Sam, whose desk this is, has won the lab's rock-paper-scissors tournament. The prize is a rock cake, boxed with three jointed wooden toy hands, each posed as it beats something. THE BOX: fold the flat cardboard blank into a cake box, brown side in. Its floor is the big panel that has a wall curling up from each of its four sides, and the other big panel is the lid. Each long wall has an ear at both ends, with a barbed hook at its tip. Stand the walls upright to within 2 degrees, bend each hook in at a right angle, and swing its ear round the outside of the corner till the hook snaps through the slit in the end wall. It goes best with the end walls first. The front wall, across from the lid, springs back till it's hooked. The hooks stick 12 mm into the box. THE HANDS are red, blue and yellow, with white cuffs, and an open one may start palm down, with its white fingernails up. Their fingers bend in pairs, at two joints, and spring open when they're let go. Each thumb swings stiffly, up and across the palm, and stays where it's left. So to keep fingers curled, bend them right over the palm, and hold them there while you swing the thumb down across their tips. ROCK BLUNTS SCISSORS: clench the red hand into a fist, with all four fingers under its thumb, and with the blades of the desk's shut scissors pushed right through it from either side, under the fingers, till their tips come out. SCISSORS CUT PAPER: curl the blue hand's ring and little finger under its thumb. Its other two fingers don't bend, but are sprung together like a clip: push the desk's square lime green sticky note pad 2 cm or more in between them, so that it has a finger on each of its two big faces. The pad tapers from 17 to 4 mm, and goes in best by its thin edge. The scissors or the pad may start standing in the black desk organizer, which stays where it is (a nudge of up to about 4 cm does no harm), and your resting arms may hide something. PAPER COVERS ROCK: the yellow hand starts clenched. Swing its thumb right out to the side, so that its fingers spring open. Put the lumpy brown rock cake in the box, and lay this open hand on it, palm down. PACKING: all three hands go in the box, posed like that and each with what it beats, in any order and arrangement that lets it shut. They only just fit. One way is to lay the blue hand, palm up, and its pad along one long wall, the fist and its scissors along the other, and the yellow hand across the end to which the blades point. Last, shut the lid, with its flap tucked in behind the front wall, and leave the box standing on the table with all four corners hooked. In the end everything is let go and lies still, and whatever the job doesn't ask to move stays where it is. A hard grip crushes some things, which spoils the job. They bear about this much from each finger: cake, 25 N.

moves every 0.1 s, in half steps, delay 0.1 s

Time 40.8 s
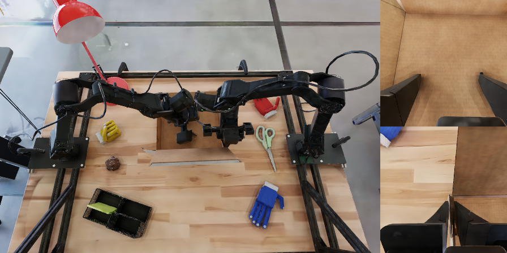C566 R536693313505589454400504497006 L507707338558581504506500400075

R497500501500500500495 L491516496
R497500501500500500495 L493516497
L493516497
L493514497
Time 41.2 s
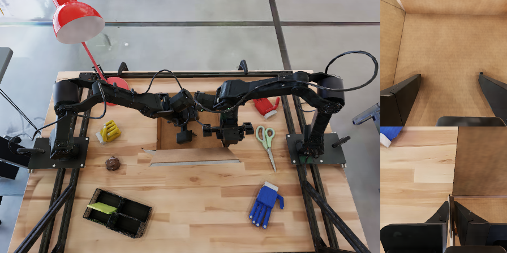C566 R536693313505589454400504497006 L507707338558581504506500400075

L493516497
L493516497
L493514497
L493514497
L493516497
L491516496
L493516497
L493516497
L493514497
L493514497
L493516497
L493516497
L493472497
L493430497
L464420482501514507489
R503502497 L443424470504528506489
